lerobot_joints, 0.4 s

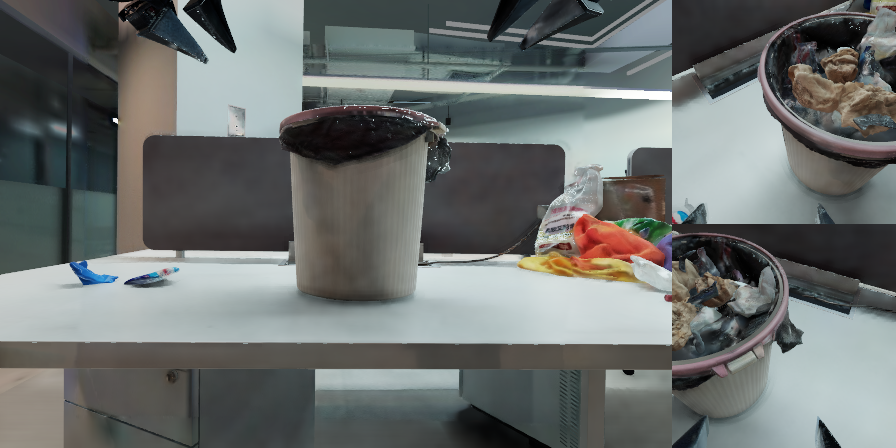R joints 4 74 81 -35 -17 -9, 398 -216 341, 80 37 -47, 42 -91 0, 51. L joints -15 84 89 -33 15 9, 422 161 335, 75 -45 -49, -51 -86 1, 53. Camera -47 -18 112, 100 3 -1, 3 -100 2
{"right_j1.pos": 4.3, "right_j2.pos": 73.7, "right_j3.pos": 81.5, "right_j4.pos": -34.9, "right_j5.pos": -17.0, "right_j6.pos": -9.0, "right_grip.pos": 58, "left_j1.pos": -14.8, "left_j2.pos": 84.1, "left_j3.pos": 88.8, "left_j4.pos": -33.5, "left_j5.pos": 15.0, "left_j6.pos": 9.0, "left_grip.pos": 61}

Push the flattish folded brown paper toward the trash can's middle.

{"right_j1.pos": 4.3, "right_j2.pos": 74.2, "right_j3.pos": 81.8, "right_j4.pos": -35.3, "right_j5.pos": -17.2, "right_j6.pos": -9.1, "right_grip.pos": 59, "left_j1.pos": -14.8, "left_j2.pos": 84.1, "left_j3.pos": 88.8, "left_j4.pos": -33.5, "left_j5.pos": 15.0, "left_j6.pos": 9.0, "left_grip.pos": 61}
